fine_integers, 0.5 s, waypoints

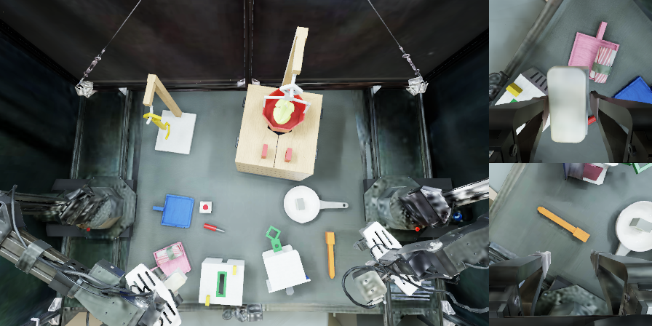R -114 -281 211, -14 22 -97, 85 53 -1, 42. L -192 200 196, -8 6 -100, 77 63 -2, 38. Camera -1 1 881, 17 2 -98, 0 -100 -2
-11414,-28054,21142,-14095,-25387,-1780,4177,-19153,19996,19645,-13072,-27516,-287,3763

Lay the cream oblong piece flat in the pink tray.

-11401,-28049,21129,-14087,-25389,-1792,4152,-19465,23741,8204,-15974,-25968,-1386,3416
